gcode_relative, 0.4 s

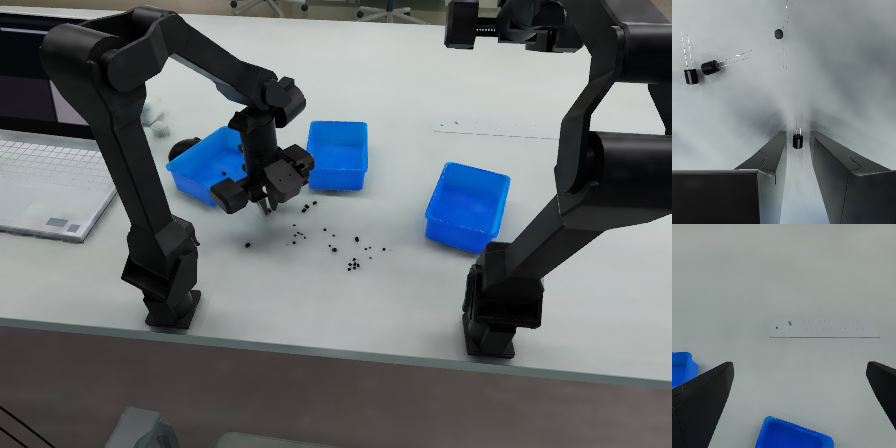R 351 -232 281, 76 -2 -65, -1 -100 1, 86. L 230 135 12, 0 0 -100, -75 66 0, 15. Camera -341 -42 557, 70 6 -71, 10 -100 1

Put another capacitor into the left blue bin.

T2 G91 G1 X0.9 Y0.2 Z4.6 A-0.3 B-0.1 C0.2 S0.0
